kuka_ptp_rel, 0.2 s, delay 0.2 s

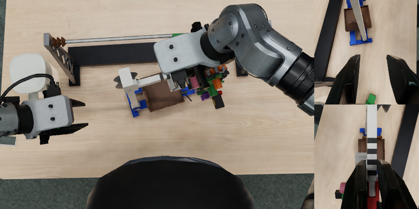R joints -81 -41 61 8 19 27 71, 283 -14 212, -14 47 -87, 95 30 0, 11. L joints -3 73 -10 -9 -25 -1 -57, 208 164 164, 18 -70 -69, -98 -16 -9, 32. Camera 109 20 821, 18 0 -98, 2 -100 0

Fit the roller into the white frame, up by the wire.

R: PTP_REL {A1 0.18, A2 0.30, A3 0.08, A4 0.12, A5 -0.06, A6 -0.57, A7 0.00}
R: GRIP(0.0)
L: PTP_REL {A1 -3.46, A2 0.78, A3 -4.94, A4 -3.25, A5 6.47, A6 6.90, A7 0.97}
L: GRIP(32.9)
